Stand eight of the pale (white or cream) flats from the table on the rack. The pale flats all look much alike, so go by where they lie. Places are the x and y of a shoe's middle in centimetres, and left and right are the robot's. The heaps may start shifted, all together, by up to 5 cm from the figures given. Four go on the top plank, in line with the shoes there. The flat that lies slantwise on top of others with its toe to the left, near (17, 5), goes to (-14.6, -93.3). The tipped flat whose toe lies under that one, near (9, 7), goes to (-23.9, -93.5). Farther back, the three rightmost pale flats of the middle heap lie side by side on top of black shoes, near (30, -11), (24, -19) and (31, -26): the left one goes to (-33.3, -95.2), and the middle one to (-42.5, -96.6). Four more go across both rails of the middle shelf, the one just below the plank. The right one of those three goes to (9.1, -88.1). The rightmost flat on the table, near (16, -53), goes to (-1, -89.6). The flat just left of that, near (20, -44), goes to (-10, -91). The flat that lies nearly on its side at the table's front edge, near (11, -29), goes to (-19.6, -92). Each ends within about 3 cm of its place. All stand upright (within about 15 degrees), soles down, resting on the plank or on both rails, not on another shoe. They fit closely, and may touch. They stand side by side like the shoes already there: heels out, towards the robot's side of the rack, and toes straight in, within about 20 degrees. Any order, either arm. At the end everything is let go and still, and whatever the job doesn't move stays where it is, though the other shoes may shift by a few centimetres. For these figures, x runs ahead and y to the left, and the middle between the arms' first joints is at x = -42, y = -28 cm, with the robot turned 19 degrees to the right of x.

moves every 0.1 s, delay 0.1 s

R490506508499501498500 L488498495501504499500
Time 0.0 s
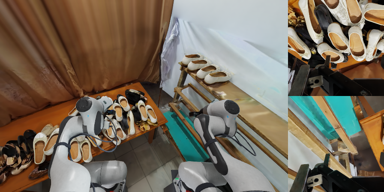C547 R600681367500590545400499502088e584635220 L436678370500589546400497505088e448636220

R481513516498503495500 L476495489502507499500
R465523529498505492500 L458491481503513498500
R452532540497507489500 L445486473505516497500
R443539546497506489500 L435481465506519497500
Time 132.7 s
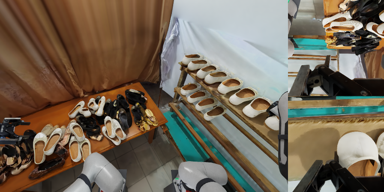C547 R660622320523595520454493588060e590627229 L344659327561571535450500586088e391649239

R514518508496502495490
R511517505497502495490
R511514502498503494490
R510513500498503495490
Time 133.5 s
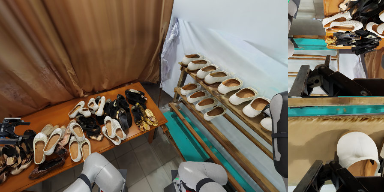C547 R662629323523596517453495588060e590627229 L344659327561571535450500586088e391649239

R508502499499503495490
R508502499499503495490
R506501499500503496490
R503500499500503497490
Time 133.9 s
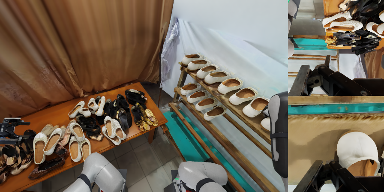C547 R664630323525595516454497589060e590628228 L344659327561571535450500586088e391649239

R501498499
R500498499
hold
hold
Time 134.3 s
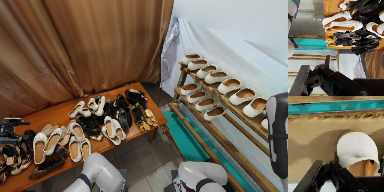C547 R664630322528595516456498590060e590628228 L344659327561571535450500586088e391649239

hold
hold
R500499501500499501517
R500498501500499501517
R500498501500499501517
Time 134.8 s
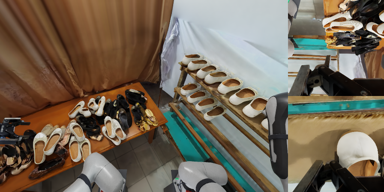C547 R664630322528595516456498590062e590628227 L344659327561571535450500586088e391649239

R500497500500499501512
R495484498
R491470495
R480450501500499499500
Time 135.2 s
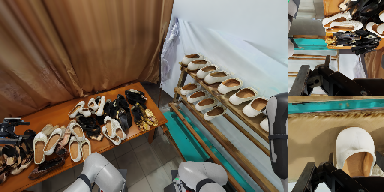C547 R664628322529594517456497590076e590628228 L344659327561571535450500586088e391649239

R471436507499498499500
R461428523499496498512
R456425537499495497512
R453426548499494497511
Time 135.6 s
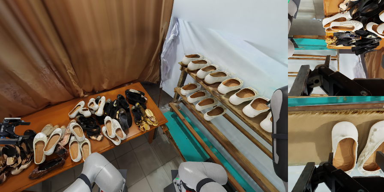C547 R656610322535591522453496588082e589625231 L344659327561571535450500586088e391649239

R452427553498495497500
R454431553498495498500
R456434552499495498500
R464446545499495500500
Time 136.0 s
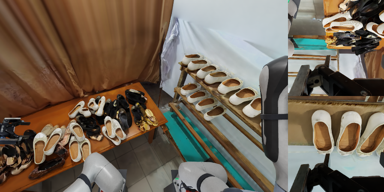C547 R643588334542587527449499586088e587618244 L344659327561571535450500586088e391649239

R471458538498496501500
R483476527497497503500
R491490519496497503500
R497499514496497504500
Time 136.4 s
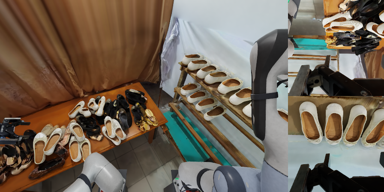C547 R634574342545584530447498585088e586612258 L344659327561571535450500586088e391649239

R498504510495497503500
R498506508495497503500
R498507508495497503500
R499506509496497503500
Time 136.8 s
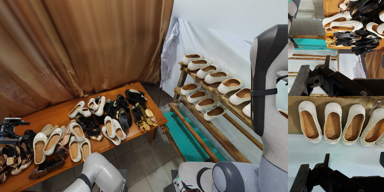C547 R634573342544585529447499585088e586611261 L344659327561571535450500586088e391649239

R501504508497498503500
R502501505
R502500501
R501499498
